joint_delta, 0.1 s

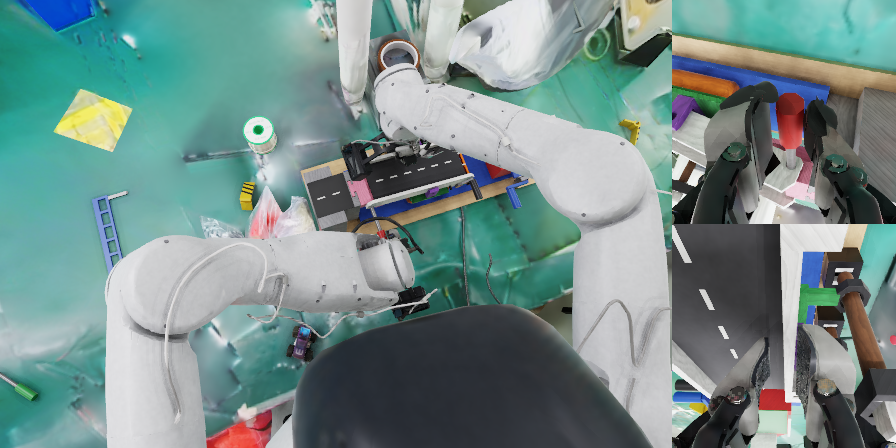R joints 16 -73 -43 -64 -11 -47 51, 507 -200 121, 0 -12 -99, 100 8 -1, 17. L joints -14 -96 34 -95 74 -37 -28, 327 -113 114, 27 -24 -93, -6 96 -27, 16. Camera 193 25 1044, 21 -5 -98, -25 -97 0

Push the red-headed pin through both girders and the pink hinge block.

R500500500500499500500499 L496503505513510501507496
